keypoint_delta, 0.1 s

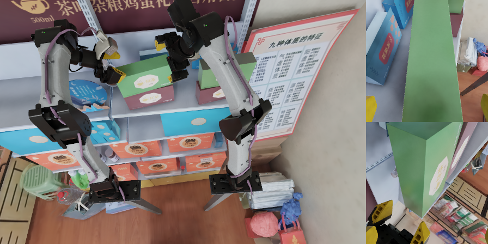R -69 487 489, -55 78 31, 36 55 -76, 94. L -244 530 522, 74 60 29, 35 2 -94, 94. Camera 1093, -2 88 47, 100 2 0

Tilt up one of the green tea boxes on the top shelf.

R497499502496496499494499500 L502501502504493495508496497
